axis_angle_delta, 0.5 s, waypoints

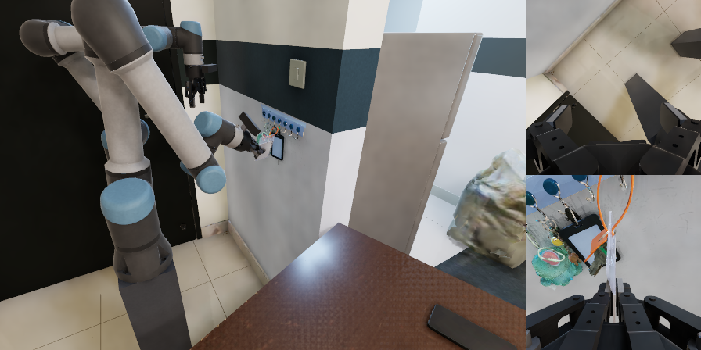R 462 -58 253, 78 31 -54, 9 -91 -40, 3. L 323 250 373, -3 0 -100, -65 -76 2, 85. Camera 32 -900 645, 41 78 -47, 89 -46 0

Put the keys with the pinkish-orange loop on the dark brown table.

right position: -0.8 -0.4 0.6; rotation: 1.00 -0.03 0.03 4.7; gripper: 0.0
